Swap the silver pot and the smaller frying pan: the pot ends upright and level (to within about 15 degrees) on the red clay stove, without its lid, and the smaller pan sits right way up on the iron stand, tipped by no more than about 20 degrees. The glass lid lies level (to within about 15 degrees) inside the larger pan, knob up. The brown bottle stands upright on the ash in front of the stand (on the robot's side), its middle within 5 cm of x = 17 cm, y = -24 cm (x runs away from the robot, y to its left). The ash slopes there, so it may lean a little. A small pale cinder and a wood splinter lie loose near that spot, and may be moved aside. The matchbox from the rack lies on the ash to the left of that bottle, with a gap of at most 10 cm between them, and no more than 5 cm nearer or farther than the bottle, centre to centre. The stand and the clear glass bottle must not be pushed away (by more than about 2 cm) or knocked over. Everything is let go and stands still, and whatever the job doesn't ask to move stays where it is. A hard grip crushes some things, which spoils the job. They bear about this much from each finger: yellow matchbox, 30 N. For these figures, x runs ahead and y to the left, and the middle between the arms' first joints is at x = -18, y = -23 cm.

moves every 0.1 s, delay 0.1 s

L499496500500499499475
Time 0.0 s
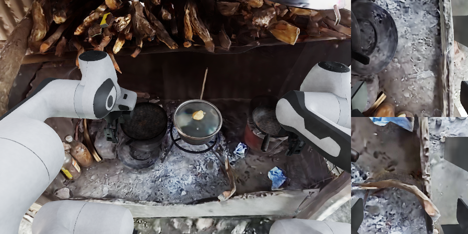C550 R599664355501600496493496400085e588577239 L446663367499600500491500400085e436578249

L498493500500497497475
L497488501500495495476
L496485500500493493490
L495477498500490490500
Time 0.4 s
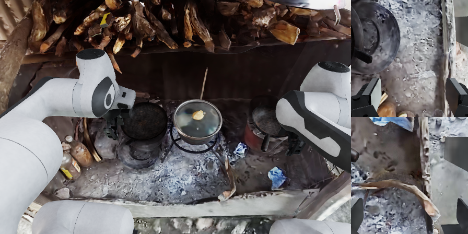C550 R599664355501600496493496400085e588577239 L445660368501600501493501400060e436578249

L494470497500487487500
L493461496501484484500
L492455496501482481500
L492451496502481480500
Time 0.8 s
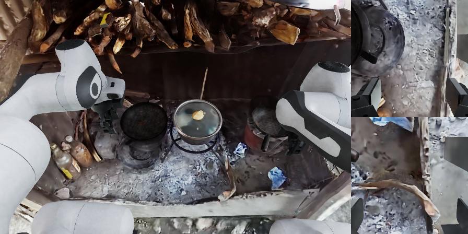C550 R599664355501600496493496400085e588577239 L443651370514599503507502400060e435579248

L491450496501480480500
L492451496501480480500
L493451497501481479500
L493452497501481479500
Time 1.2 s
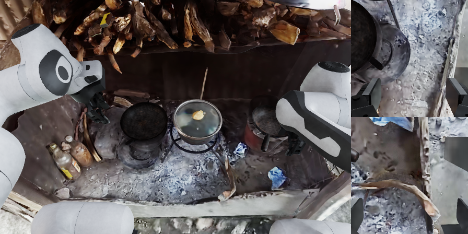C550 R599664355501600496493496400085e588577239 L439637370532594511527502404060e435581245

L493452497501481479500
L493452497501481479500
L493451497501481479500
L493451497501481479500
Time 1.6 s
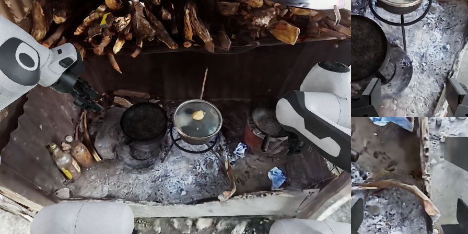C550 R599664355501600496493496400085e588577239 L436623372547586521545497411060e435582243

L493451497501482479500
L493451497501482479500
L492452497501482479500
L492452498500482479500
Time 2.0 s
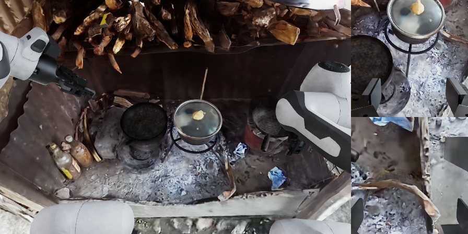C550 R599664355501600496493496400085e588577239 L432608373557575533561489421060e435583241

L492452498500482479500
L493452501501482479500
L493452504501482479500
L493452512502482480500
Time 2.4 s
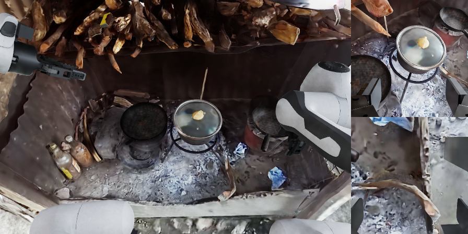C550 R599664355501600496493496400085e588577239 L429594375563562546571476434060e436584240

L492452520502481480500
L494460530502484482500
L497467537501486484500
L498474543500489487500
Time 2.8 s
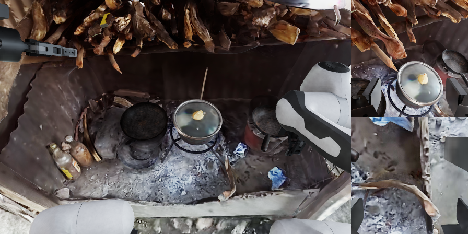C550 R599664355501600496493496400085e588577239 L427580380564549559576465446060e437583241

L502483551499492490500
L504490557498495493500
L506494561498497495500
L505496549498498496500
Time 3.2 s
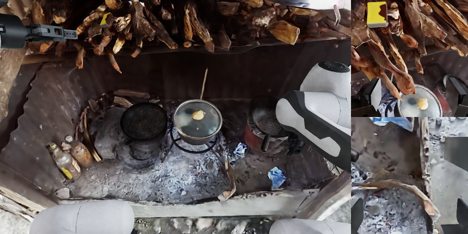C550 R599664355501600496493496400085e588577239 L427576393563544564577460451060e436580247

L505498548498499497500
L505498549
L505498551
L505498544
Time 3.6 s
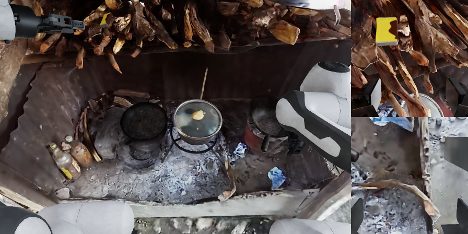C550 R599664355501600496493496400085e588577239 L429577404563543564577458452060e434576256

L505499542
L504499538
L504499534
L504499531
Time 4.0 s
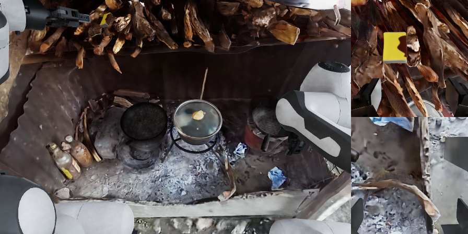C550 R599664355501600496493496400085e588577239 L430577414563544564577457453060e433573264

L503499527
L503499524
L503499522
L503499521
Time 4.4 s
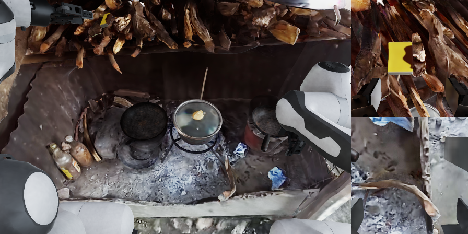C550 R599664355501600496493496400085e588577239 L431577418563544564577457453060e433572268

L503499521
L503500521
L502500518
L502500515
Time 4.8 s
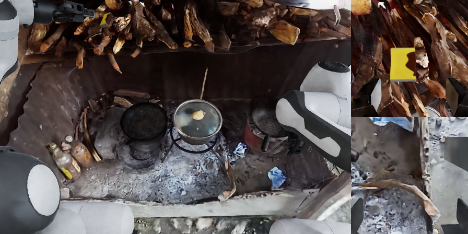C550 R599664355501600496493496400085e588577239 L431577421563544564577457453060e432571270

L501499513
L501499511
L502499511
L501500509
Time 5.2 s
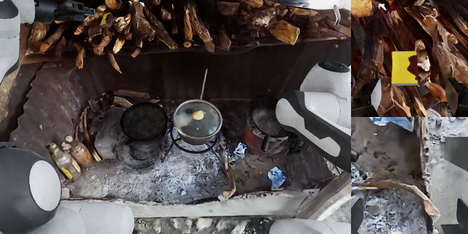C550 R599664355501600496493496400085e588577239 L431577422563544564577457453060e432571272

L501501507
L500501504
hold
hold
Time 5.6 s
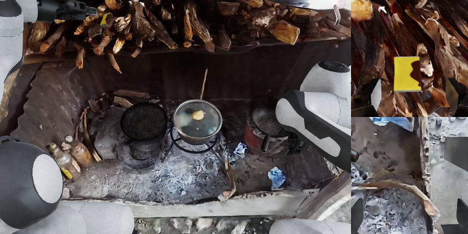C550 R599664355501600496493496400085e588577239 L432577425564543564577457452060e432571274

L500499498
L500499498
L500500498
L500500498
L503504505499499501500
L507507513
L510511518498498502500
L513514522498498503500
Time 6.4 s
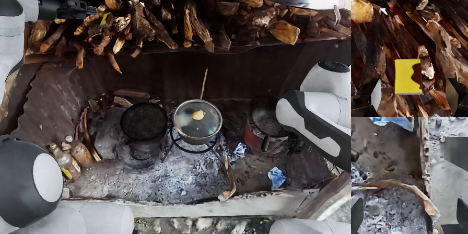C550 R599664355501600496493496400085e588577239 L432578427563543564577458453060e433571275

L513514521498498502500
L512512518498498502500
L510510515
L509508513
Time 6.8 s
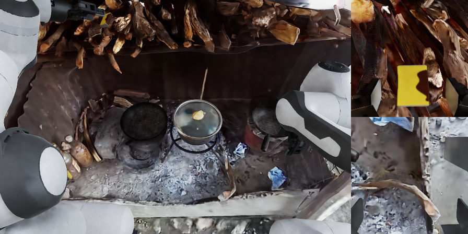C550 R599664355501600496493496400085e588577239 L436582432561545565579459454060e433570278

L509507512
L509507513
L509507512
L509507512
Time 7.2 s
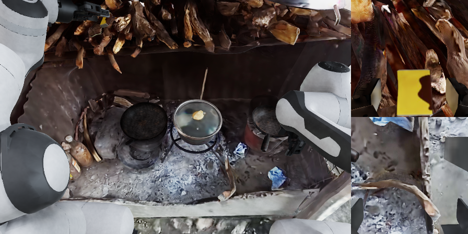C550 R599664355501600496493496400085e588577239 L439584435561546565579459455060e433570280

L507505509
L504503507
L502501505
L501500504
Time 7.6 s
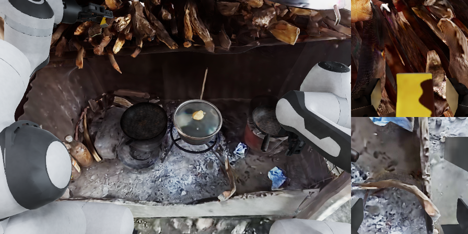C550 R599664355501600496493496400085e588577239 L440585436561546565579459455060e434570281

L501499503500500500474
L501500503500500500474
L501500503499500500475
L501501503499500500488
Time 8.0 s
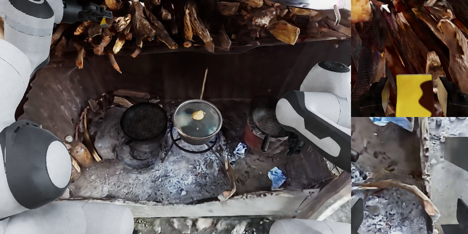C550 R599664355501600496493496400085e588577239 L440585436561546565579459455034e434570282

L500501502
hold
hold
hold
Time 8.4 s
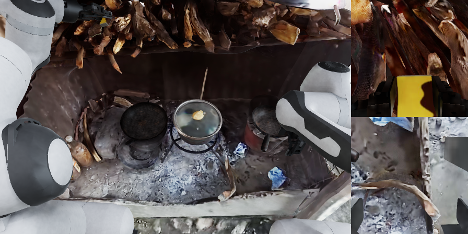C550 R599664355501600496493496400085e588577239 L440585437561546565579459455034e434570282

hold
hold
hold
hold
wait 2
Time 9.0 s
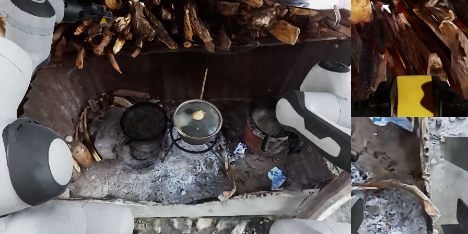C550 R599664355501600496493496400085e588577239 L440585437560546565579459455034e434570282

hold
L497492494
L494485491
L489476486
L486471482
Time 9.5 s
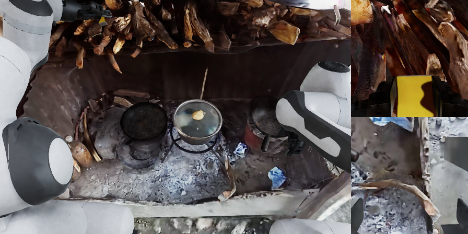C550 R599664355501600496493496400085e588577239 L439582436561546565579458455034e434570282

L488478484
L492487486
L496496488
L498501489
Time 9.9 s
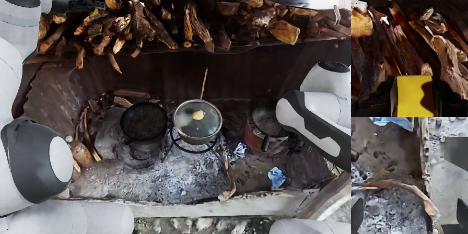C550 R599664355501600496493496400085e588577239 L437576435562545565578458455034e434570282

L498502489
L498502489
L499500490
L500500491
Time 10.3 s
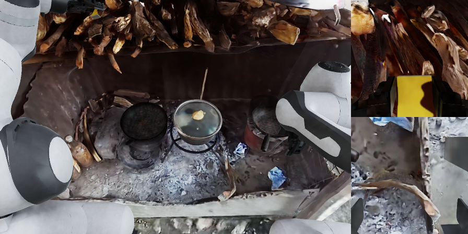C550 R599664355501600496493496400085e588577239 L436576434561546565579459455034e434570282

L502500494
L502502496
L502503498
L501503500
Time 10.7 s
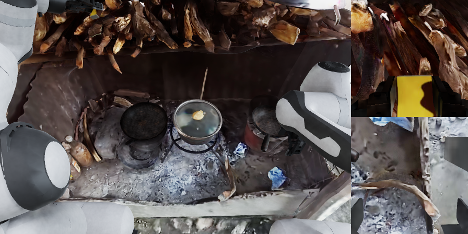C550 R599664355501600496493496400085e588577239 L436576432561547564579459455034e433570280

L500502501
hold
L499499502
L499498502
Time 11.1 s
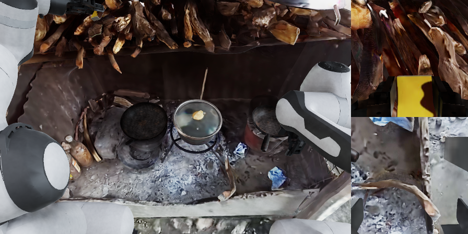C550 R599664355501600496493496400085e588577239 L436577432561547564579458455034e433570280

L499498502
L499498502
L499499502
hold
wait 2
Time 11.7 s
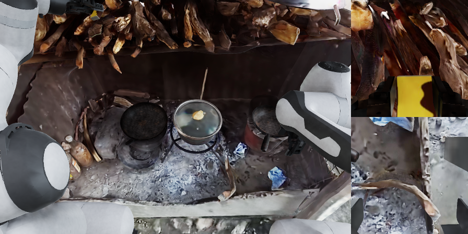C550 R599664355501600496493496400085e588577239 L436577432561546564579459455034e433570279

L502499493502502501500
L504499486503503503500
L507499471504506506500
L509501458505508508500
L509502460505508506500
L511502455505509507500
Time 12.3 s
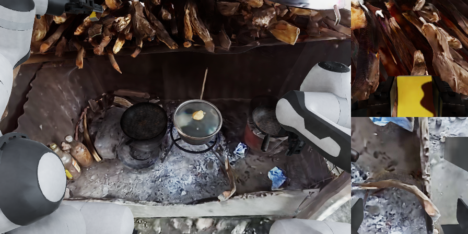C550 R599664355501600496493496400085e588577239 L437575425561547564579465450034e433571273

L513504452505510508500
L514505448506511509500
L512505458504509507500
L512505457505509507500
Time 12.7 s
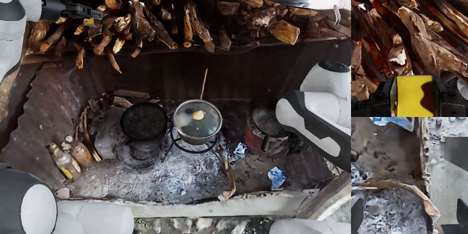C550 R599664355501600496493496400085e588577239 L439575413563548562577474442034e433573263

L513505455505509509500
L514505450506510510500
L512504458504508508500
L513506456505509508500
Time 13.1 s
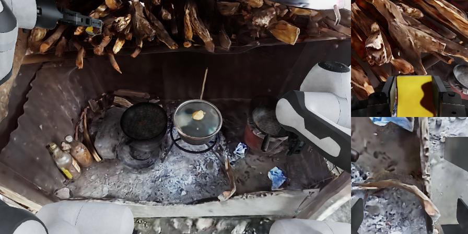C550 R599664355501600496493496400085e588577239 L442575401564549559574482435034e432577253

L514509455505510509500
L516512451505511510500
L513511460504509508500
L517517463504510508500
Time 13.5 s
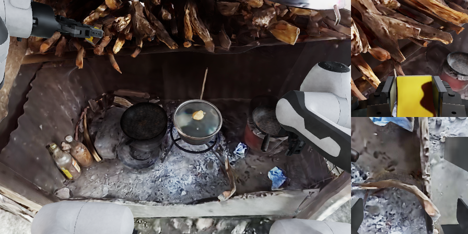C550 R599664355501600496493496400085e588577239 L445576390566551556568491428034e432581245

L522524466504512508500
L527531466503513509500
L522526473502511507500
L524529478501511505500
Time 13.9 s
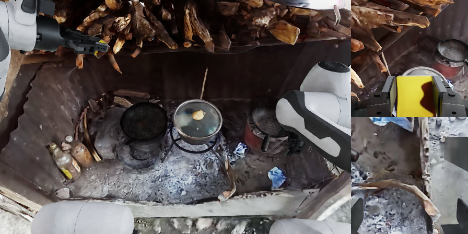C550 R599664355501600496493496400085e588577239 L451582381568554550561497421034e432585239

L526532483501511504500
L529538485501512504500
L525532488500510504500
L526532490500510503500
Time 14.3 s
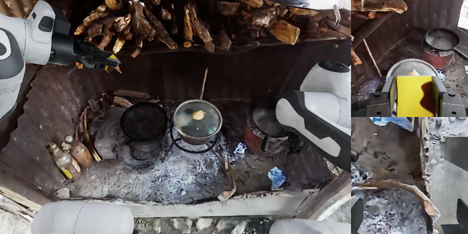C550 R599664355501600496493496400085e588577239 L458592378571556543552499415034e431587236

L526532491501510503500
L529535491501511503500
L524528493502509502500
L525528494502509501500
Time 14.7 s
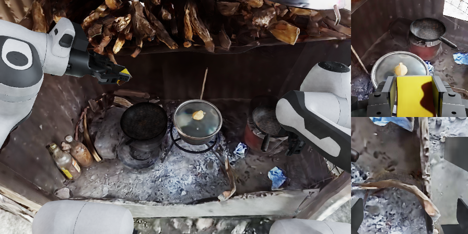C550 R599664355501600496493496400085e588577239 L464602375573559535543499410034e429587236

L526529494502509501500
L530533493501511501500
L525526495501508500500
L526527496501509500500
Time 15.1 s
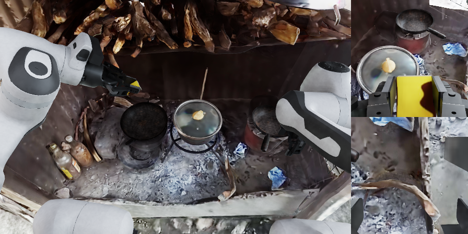C550 R599664355501600496493496400085e588577239 L471612373574562527534500406034e427587237

L527528498502509500500
L530533498501510500500
L526527501501508499500
L526529502500508499500
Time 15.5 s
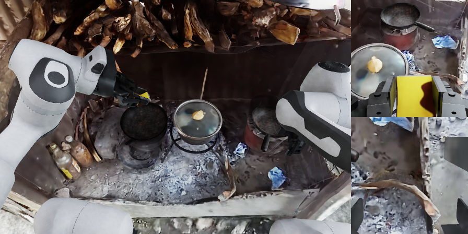C550 R599664355501600496493496400085e588577239 L478622370575563521526501403034e424587238

L526531504500509500500
L529536504500510501500
L525530506499508500500
L524533506499508500500
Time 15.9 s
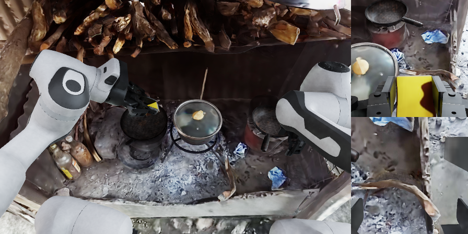C550 R599664355501600496493496400085e588577239 L484631368575564514517502401034e423585241

L524535506499508500500
L525540506499509501500
L521533506499507500500
L520535506499507501500
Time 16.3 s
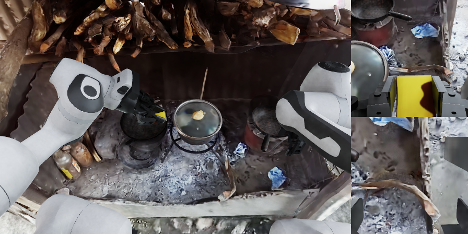C550 R599664355501600496493496400085e588577239 L490641367575566507508501400034e422582246

L520538507500507501500
L521542506500507501500
L518535506499506500500
L516538506499505501500
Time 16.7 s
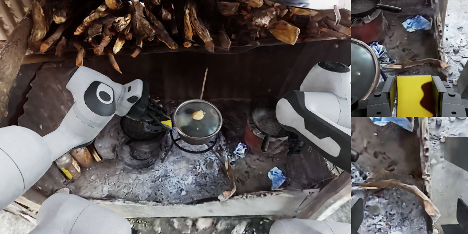C550 R599664355501600496493496400085e588577239 L494652366573568502501501400034e422579253

L514541507499505501500
L514546507500505502500
L513539507500504501500
L511541507499504501500
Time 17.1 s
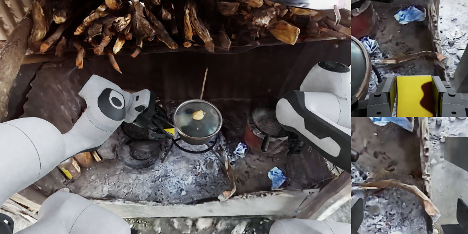C550 R599664355501600496493496400085e588577239 L497663366571570498495502400034e424575260

L510543507499503501500
L509548507500503502500
L508541507
L506543506500502502500
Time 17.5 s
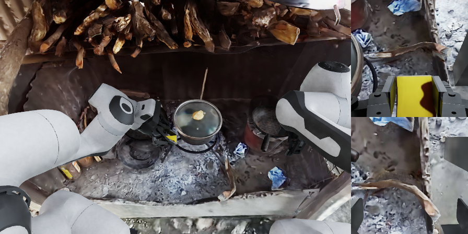C550 R599664355501600496493496400085e588577239 L498675365569572496492502400034e427573268

L504545507500502502500
L503550507500502502500
L503542507
L501544507499501502500
